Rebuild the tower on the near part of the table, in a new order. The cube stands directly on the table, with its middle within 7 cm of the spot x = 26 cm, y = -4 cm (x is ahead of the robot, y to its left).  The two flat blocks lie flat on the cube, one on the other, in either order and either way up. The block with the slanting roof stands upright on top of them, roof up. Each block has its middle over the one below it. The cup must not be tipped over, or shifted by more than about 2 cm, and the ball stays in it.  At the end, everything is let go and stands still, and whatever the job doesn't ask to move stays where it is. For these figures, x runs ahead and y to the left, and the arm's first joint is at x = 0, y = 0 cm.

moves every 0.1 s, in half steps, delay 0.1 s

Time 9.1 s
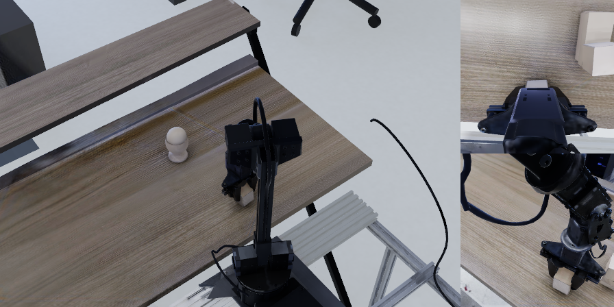C548 R503753451501600502425502434030

R496516495
R496510495
R496506499
R496506499
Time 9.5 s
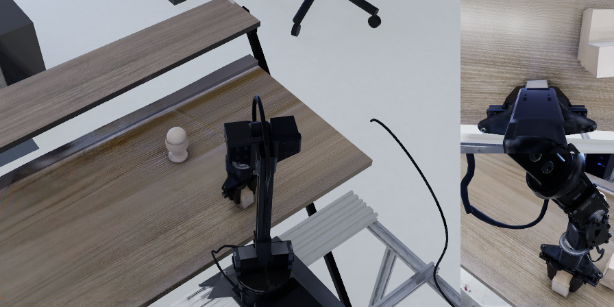C548 R503754450501600501425501434030

R497506498
R497506498
R497504498
R497504498
R498504496
hold
R498502499500502500514
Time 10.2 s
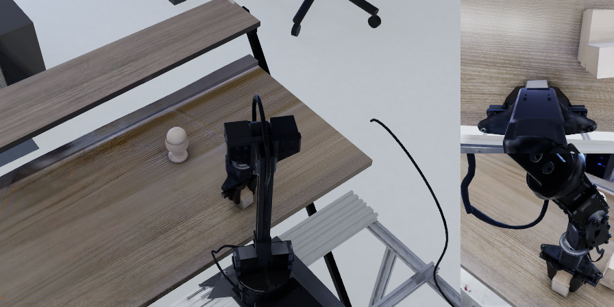C548 R503754450500600501425501434030

R498502499500502500513
R498502499497498501508
hold
hold
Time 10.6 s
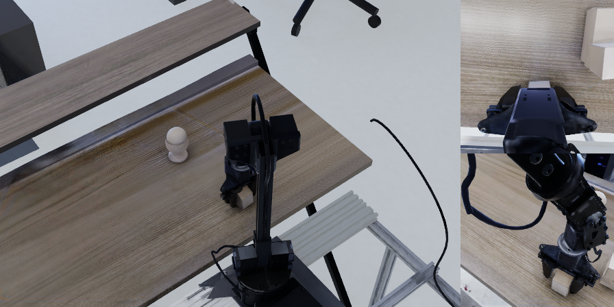C548 R502755450500600501424500435042

hold
R501484498500500500515
R503470499500500500515
R502446501500500500508
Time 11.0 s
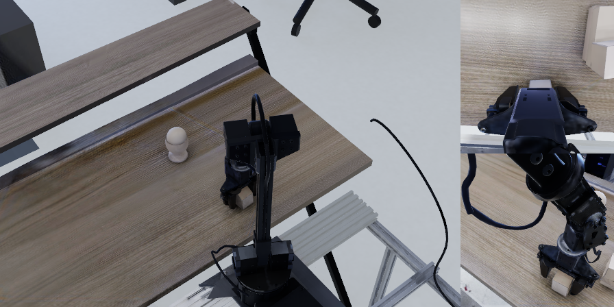C548 R502754448500600498424499435054

R501424506
R507416532506494499500
R514416553506492499500
R520442567506490499500
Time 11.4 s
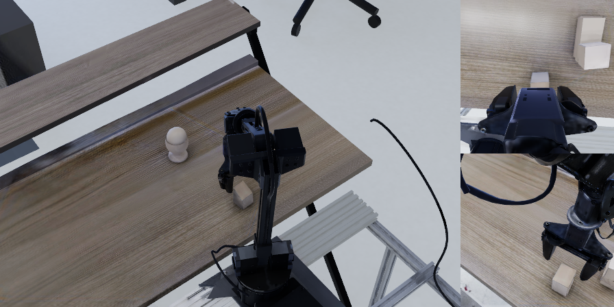C548 R501739454499600498427498432055

R525470566502492497500
R527484560
R521494533497498498500
R516508526498496499500
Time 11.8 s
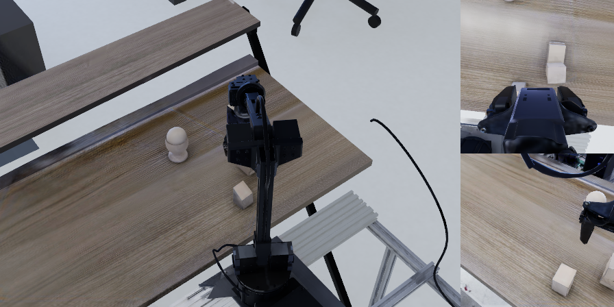C548 R504734465499600502430500429055

R515516527
R514518529498496499500
R514514526
R513510521501498498500
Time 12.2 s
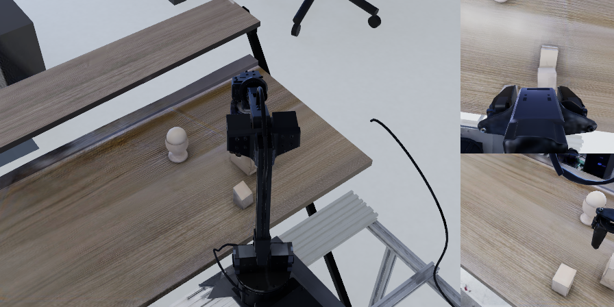C548 R505737469499600499431499427055

R509510511
R507512504
R505514503
R506516502
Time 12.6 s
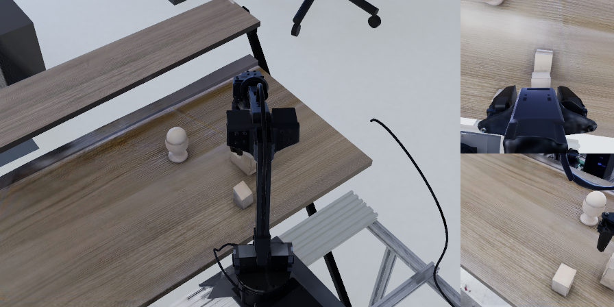C548 R506738471499600501432500427055

R506516502
R504512501
R506508499
R506502499
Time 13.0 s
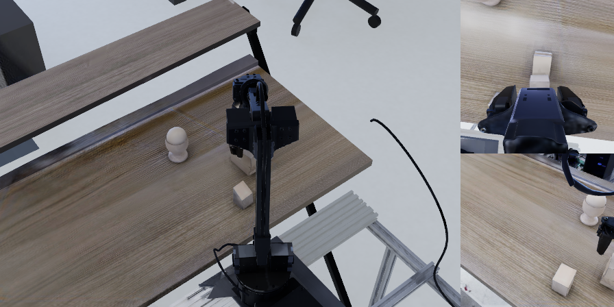C548 R506740471499600501432500427055

R504500501
R506500502
R507502500
R504502501
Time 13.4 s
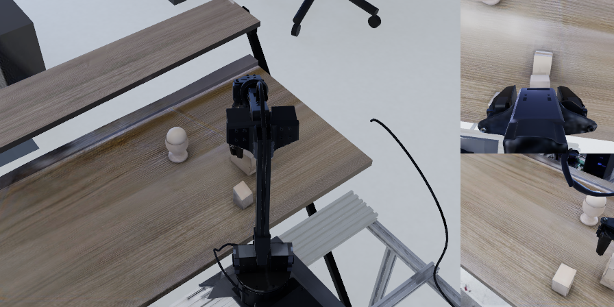C548 R506741471499600501432500427055

hold
hold
R500514500498498499500
R498528499498496499500
R498532499
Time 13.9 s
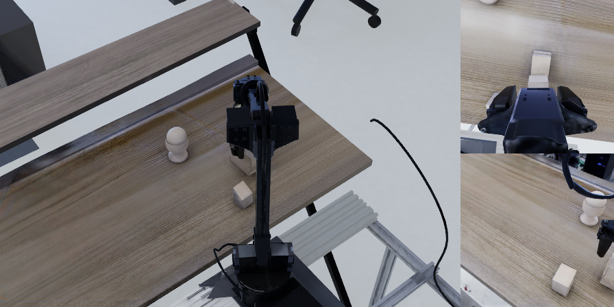C548 R506743472500600501432501426055

R497530498
R497524498
R497520501
R497512501500498500494
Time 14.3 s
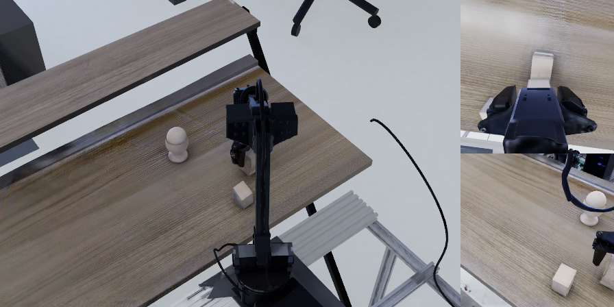C548 R506748472500600501433501426055

R497506498498498499494
R497500498498500499488
R497500501500500500488
R497500501500500500488
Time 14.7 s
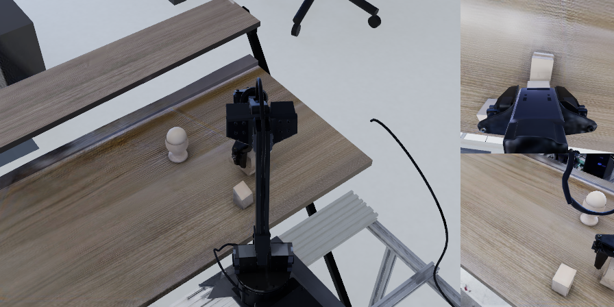C548 R507749471501600500433501426042

R497500501500500500488
R497498501500500500488
R500500500500500500488
R499500502500500500488
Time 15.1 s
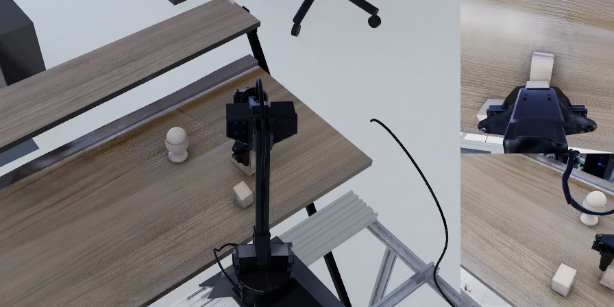C548 R507749471501600500433501426030

R500498500500500500494
R500500500500500500494
R500486500500500500494
R500472500500500500504
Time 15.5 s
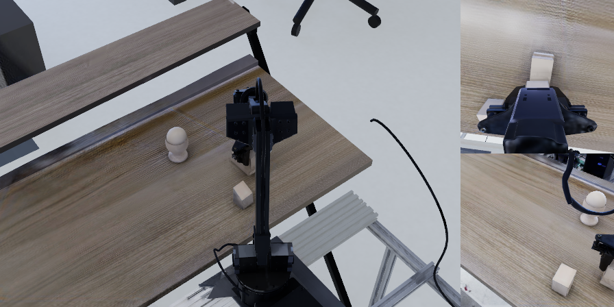C548 R507749471501600500433501426030

R500460500
R499452502
R501464503
R501482503
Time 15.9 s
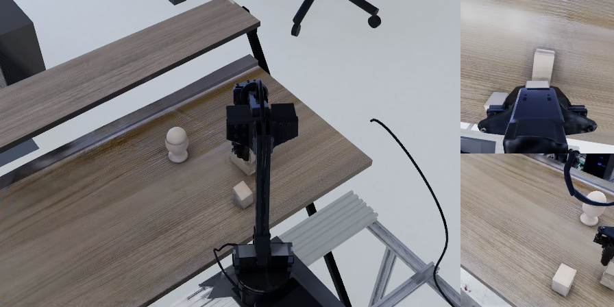C548 R506743471500600499433499426030

R500492500
R500494500
R502494501
R500494500
R500496500
hold
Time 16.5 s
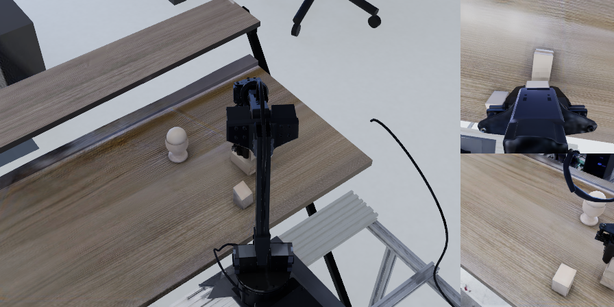C548 R506743471500600499433499426030

hold
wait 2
R492490494500502500500
R482478490500506500500
R462482477502506501500
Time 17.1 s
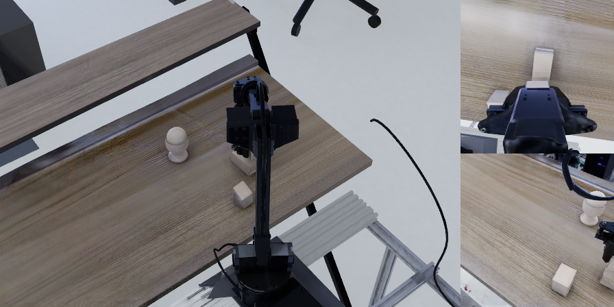C548 R506741470501600498431499428030

R442490468502504501500
R450496473
R447506471499498502500
R442514465501504503500
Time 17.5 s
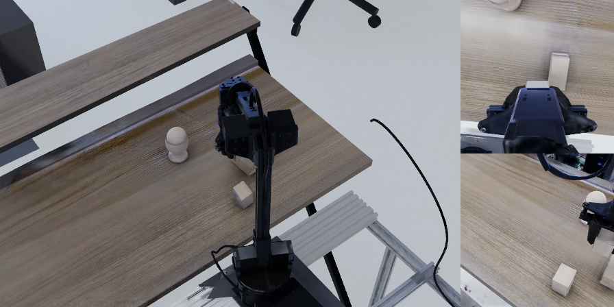C548 R497739465501600499428500431030

R437518462
R439528466502500501500
R439538466502502501500
R445540467
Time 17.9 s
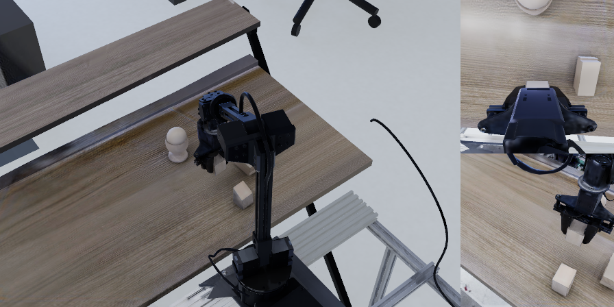C548 R487743458501600500425501434030

R463526480
R479530485497500501500
R484538492
R486540488497504501500
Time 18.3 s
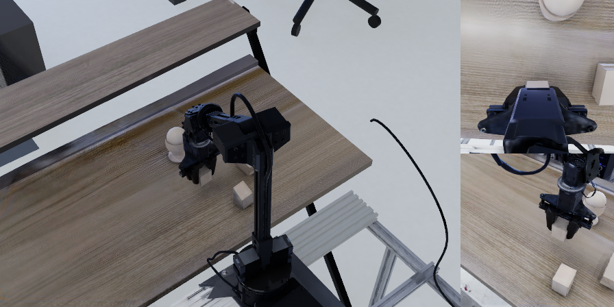C548 R482748456500600501426501433030

R488534489
R490530490
R493522493
R496520492
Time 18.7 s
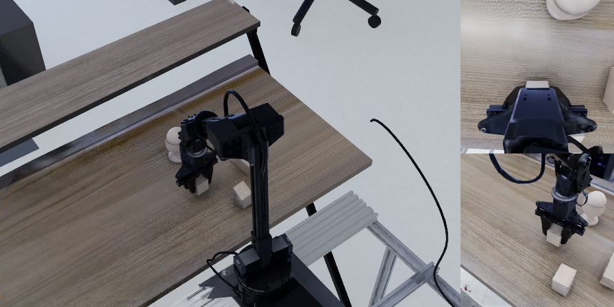C548 R480752455501600501425501434030

R496520495499502502500
R498522496
R498524496
R498520496
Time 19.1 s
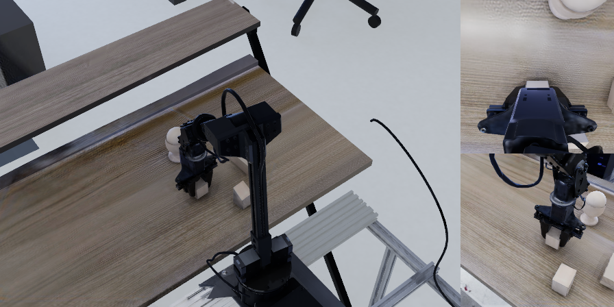C548 R480755455501600501425501434030

R498514496
R498508496
R498506496
R498506496
R498506496
R498506496
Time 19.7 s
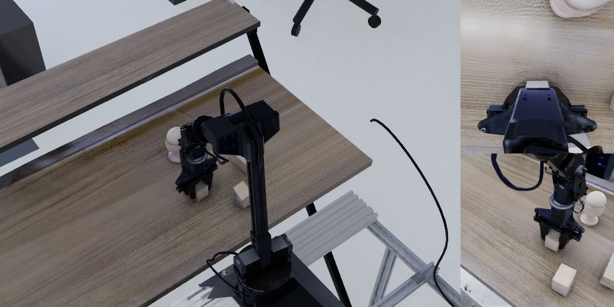C548 R480756455501600501425501434030

R498504499
hold
hold
R498502499500502500514
R498502499500502500513
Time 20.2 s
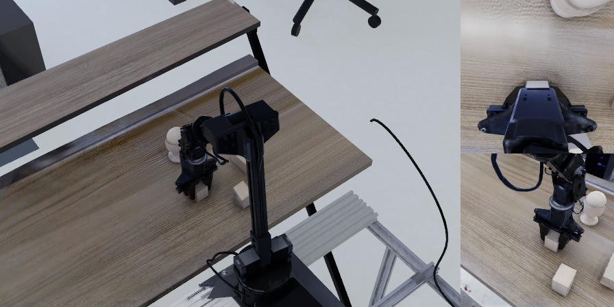C548 R480756455500600501424501435034

R500500500500500500508
hold
hold
hold
R500482500500500500515
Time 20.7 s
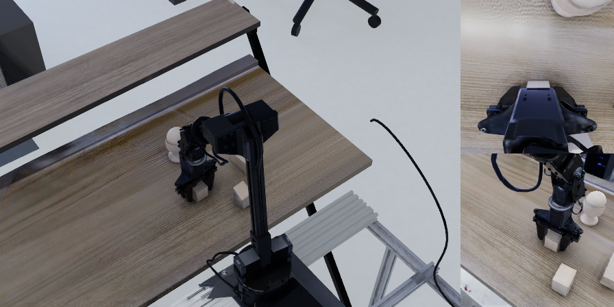C548 R480757454500600501424501435041

R500464500500500500515
R508438506500500500508
R514414515
R532430534
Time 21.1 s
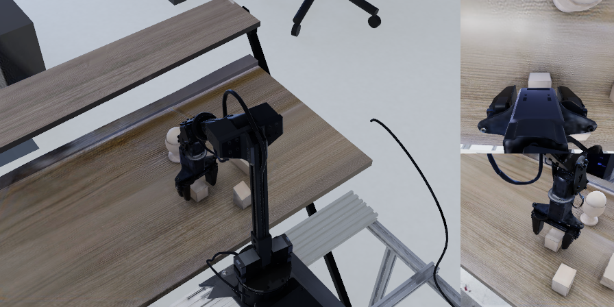C548 R480748453501600498425499434055

R552454545
R564468548
R545478533501506498500
R546488531
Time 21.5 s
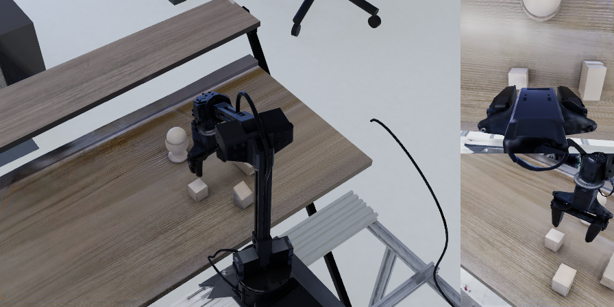C548 R488741461500600500424500434055

R556494538
R567494548
R550500529
R542512524
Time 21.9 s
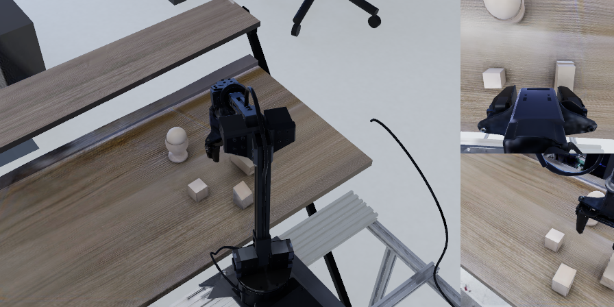C548 R497740469499600502424501435055

R539518524
R539520524
R535518519
R528512519
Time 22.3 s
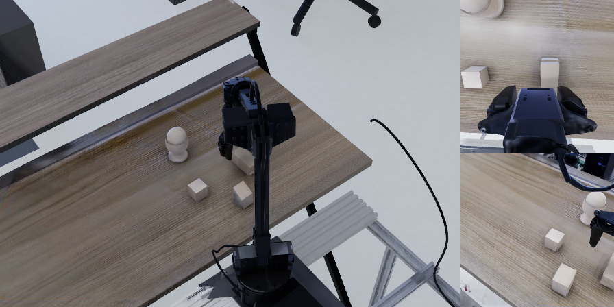C548 R502743472500600499424499435055

R517512511
R510514507
R508514503
R506516502
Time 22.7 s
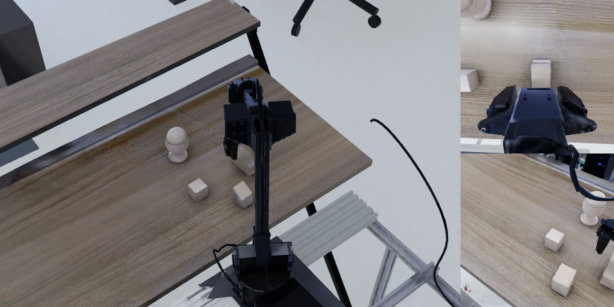C548 R504745474500600500424500435055

R506516502
R506518499
R506512499
R506504499
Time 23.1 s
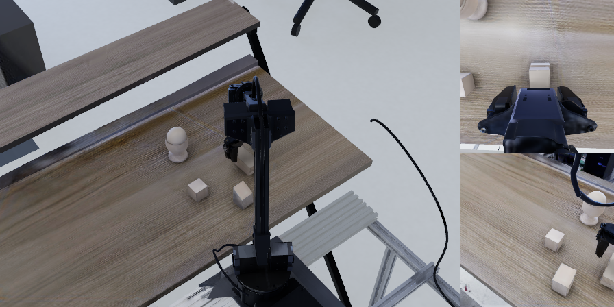C548 R504748474500600501424500435055

R504502501
R504502501
R504500501
R504502501
R506500499
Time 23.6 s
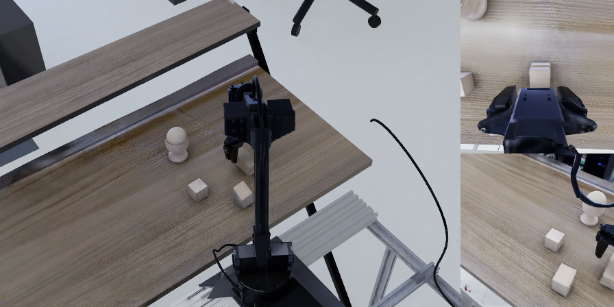C548 R504748474500600501424500435055

R504500501
hold
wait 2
R500514500
R496528499
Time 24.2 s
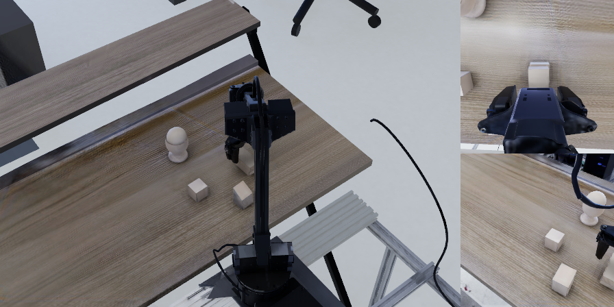C548 R504749475500600501424501435055

R497530498
R498526496498498499500
R497514498498498499494
R497506498498500499494
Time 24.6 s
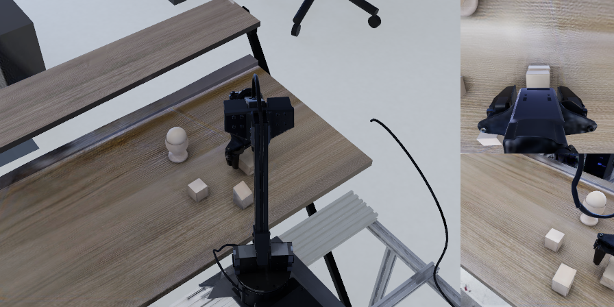C548 R504753474500600501424501435053

R497502498500500500488
R496500499500500500488
R498500499500500500488
R496500499500500500488
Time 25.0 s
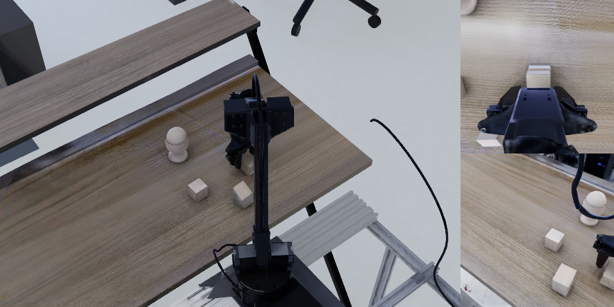C548 R504754474500600500424500435038

R496500499500500500488
R498500499500500500488
R502500501500500500488
R500500500500500500494
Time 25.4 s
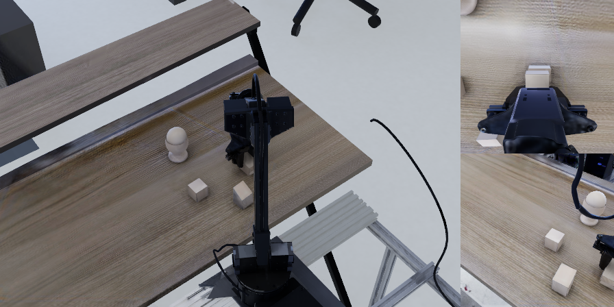C548 R504754474500600500424500435029

R499500502500500500494
R499486502500500500494
R500472500500500500504
R500458500
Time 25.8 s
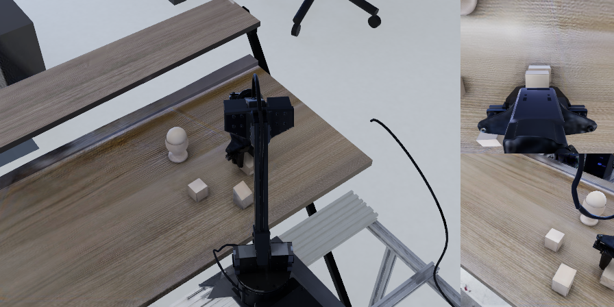C548 R504753474500600499424499435029

R500452500
R501464506
R501484503
R499492502
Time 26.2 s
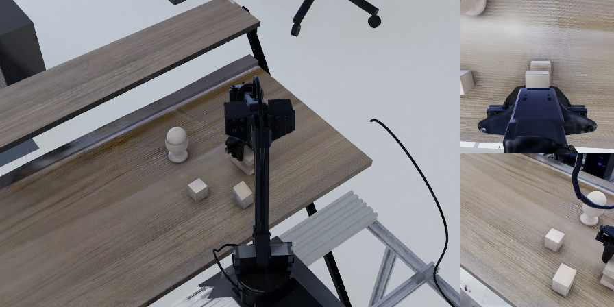C548 R504748474500600499424499435029

R500492500
R500492500
R500492500
R500494500
hold
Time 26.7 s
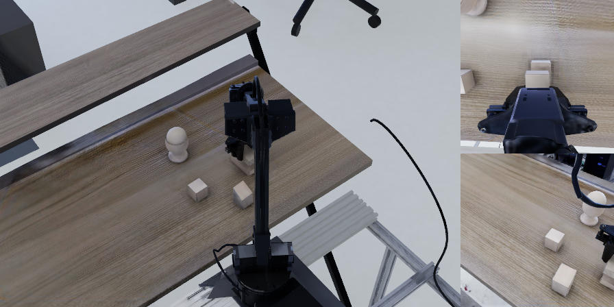C548 R504748474500600499424499435029

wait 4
R491490492
R483478486
R463478472
R445484460
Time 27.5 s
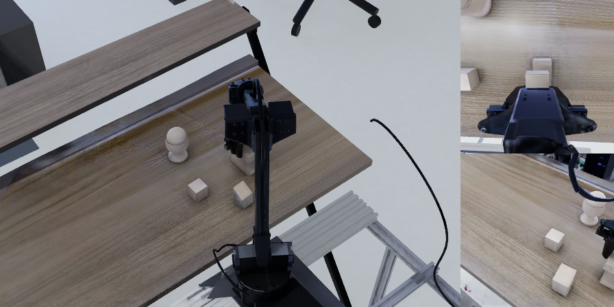C548 R502744472500600500423500437029

R446490458
R446498458
R442504453
R439508451
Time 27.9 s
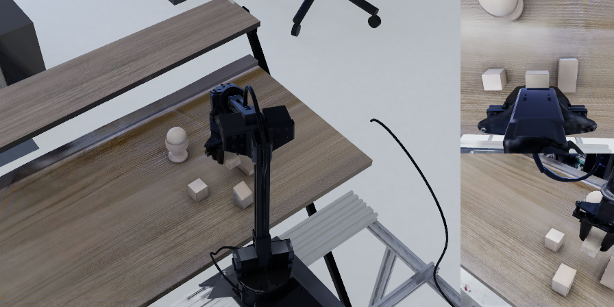C548 R492743463500600498422499437029

R456506468
R465512476503494502500
R470520477
R470520477
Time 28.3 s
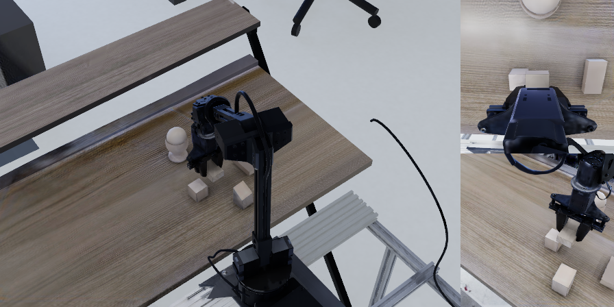C548 R485745458501600499424500435029

R472516481
R478516483
R485514487
R490514493
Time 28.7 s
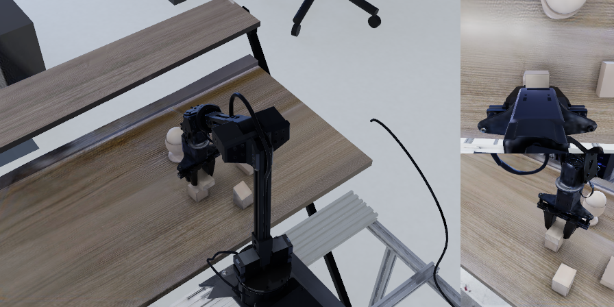C548 R481746455500600500424500435029

R493518496
R498520496
R496522495
R496524495
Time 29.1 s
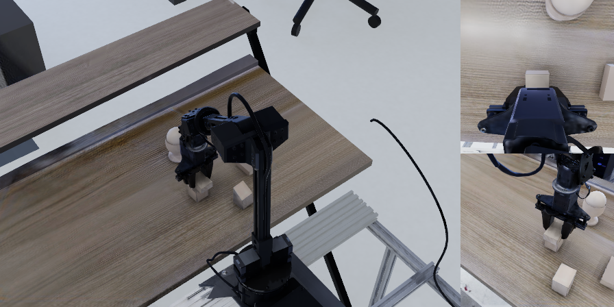C548 R480748455500600501425501434029

R498516496
R498510496
R499508497
R498508496
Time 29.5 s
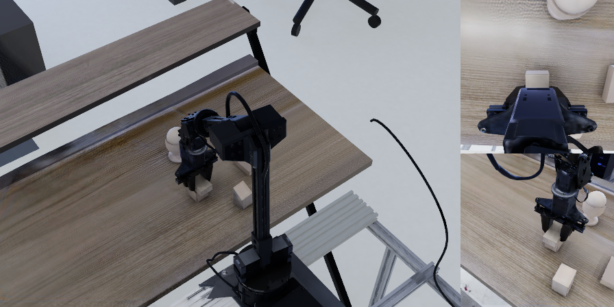C548 R480749455500600501425501434029

R499508497
R499508497
R498504499
R498504499
hold
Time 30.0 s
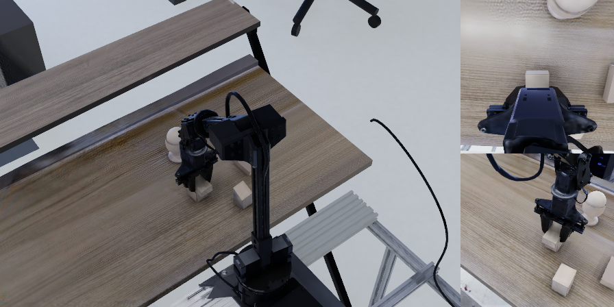C548 R480750455500600501424501435029

R500502500498500499514
R500502500500500500514
R500502500500500500509
hold
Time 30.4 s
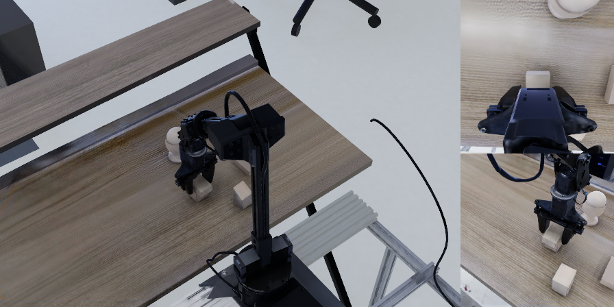C548 R480751455500600501424501435041

hold
hold
R500482500500500500515
R500466500500500500515
R515448513500500500508
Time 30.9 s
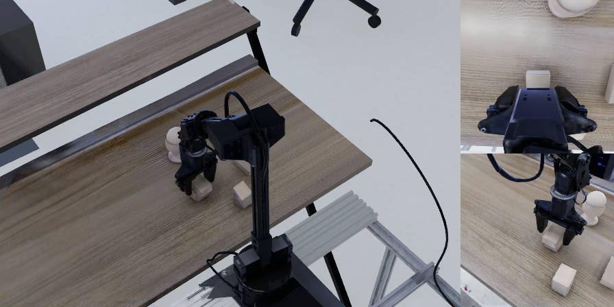C548 R481750453501600498424500435054

R529434529
R544454542
R560478550504504501500
R567488551500508500500
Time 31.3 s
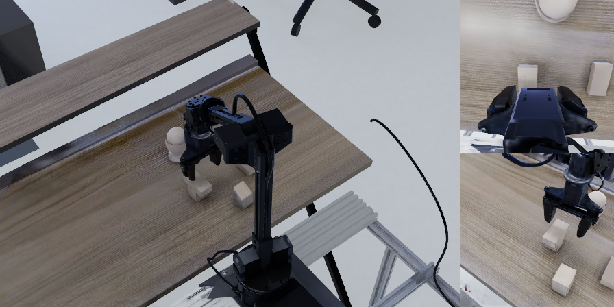C548 R485741460500600501426500433055

R567498551498506499500
R567510551
R566514545
R544508528
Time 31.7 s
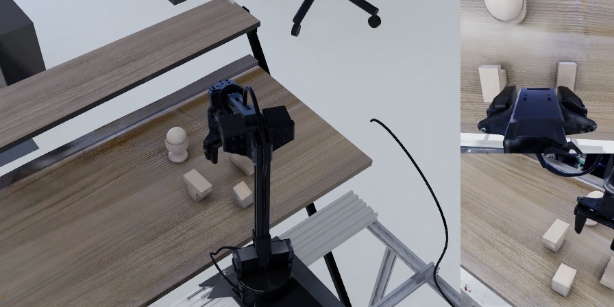C548 R496741470500600501425500434055

R534518521
R530526520500502500500
R528530519
R526524518
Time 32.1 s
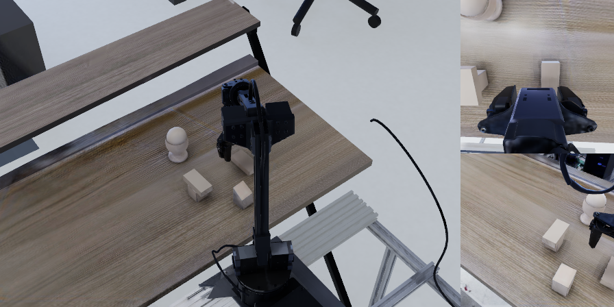C548 R501746473500600499423500436055

R521518515
R515516510
R508516506
R507516504
